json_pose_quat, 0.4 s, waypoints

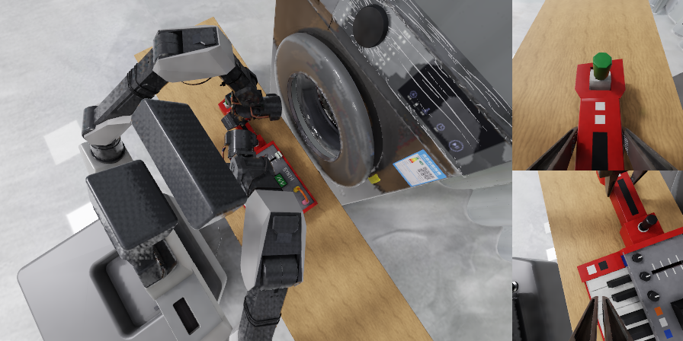R 224 41 439, -1 14 -99, 94 -33 -5, 0. L 339 229 382, 0 31 -95, 100 1 0, 43. Camera 186 -105 1167, 13 19 -97, 83 -56 0
{"right": {"position": [0.224, 0.041, 0.439], "rotation": [0.057, -0.816, -0.574, -0.037], "gripper": 0.000}, "left": {"position": [0.339, 0.229, 0.382], "rotation": [0.112, -0.695, -0.701, -0.113], "gripper": 0.043}}

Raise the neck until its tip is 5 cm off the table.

{"left": {"position": [0.341, 0.225, 0.413], "rotation": [0.130, -0.693, -0.695, -0.137], "gripper": 0.029}}
